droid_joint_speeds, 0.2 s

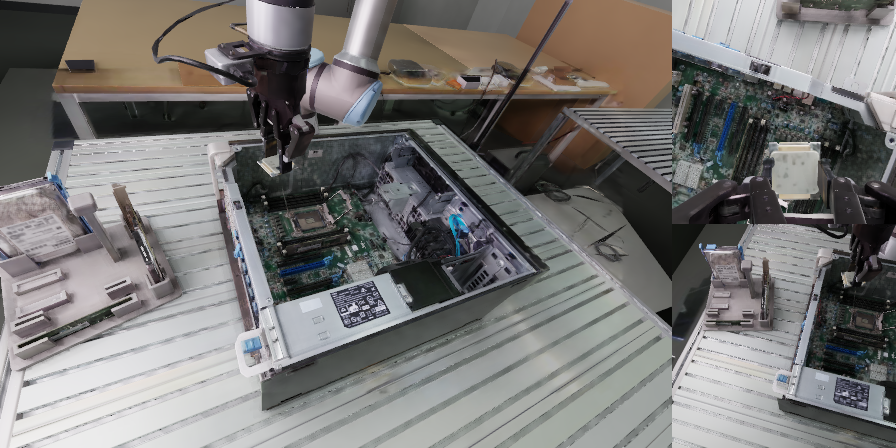R joints 45 -108 124 -106 -90 -153, 340 -147 206, 0 1 -100, -95 -31 0, 40. Camera 727 -264 500, -57 38 -73, 39 91 18

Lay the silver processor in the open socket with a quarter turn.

[0.12, -0.07, 0.05, 0.02, 0.00, 0.36, 1.00]
